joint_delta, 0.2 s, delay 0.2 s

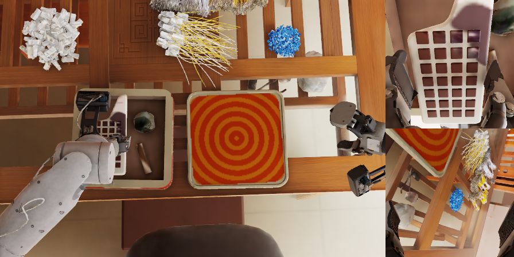R joints -62 -12 45 -86 -119 -4 -54, 401 -307 139, 33 81 -48, 43 33 84, 118. L joints 62 -53 -49 -111 55 43 -80, 397 191 71, 34 -1 -94, -3 -100 0, 83. Camera 188 2 1223, 20 0 -98, -2 -100 0

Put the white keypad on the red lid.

L416376612556587541448459
